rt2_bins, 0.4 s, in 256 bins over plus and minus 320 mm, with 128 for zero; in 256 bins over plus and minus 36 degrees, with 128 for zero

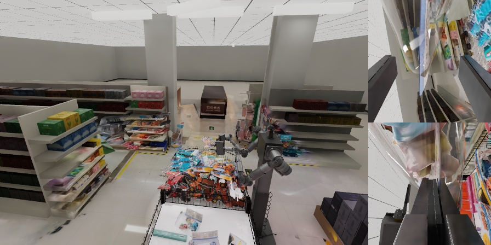R 578 -193 556, 67 74 0, -3 2 -100, 0. L 633 1 586, 88 -44 -19, -12 19 -97, 44. Camera 668 1935 1596, 14 -93 -34, -99 -15 0

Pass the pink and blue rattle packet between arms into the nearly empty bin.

0 121 131 130 128 128 128 255 128 128 127 126 128 127 113
